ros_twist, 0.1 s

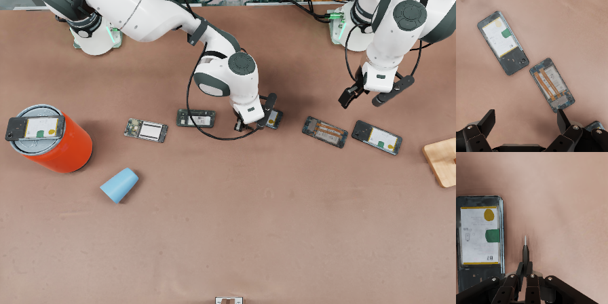R 394 67 29, 5 5 -100, 93 -38 3, 10. L 372 413 167, 4 2 -100, 55 -83 0, 89. Camera 856 27 1047, -33 -2 -94, 0 100 -2

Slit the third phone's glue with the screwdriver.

right_twist: {linear: {x: 0.004, y: 0.006, z: 0.004}, angular: {x: 0.01, y: -0.02, z: 0.00}}
right_gripper: {position: 0.000}
left_twist: {linear: {x: 0.000, y: 0.000, z: 0.000}, angular: {x: 0.00, y: 0.00, z: 0.00}}
left_gripper: {position: 0.089}
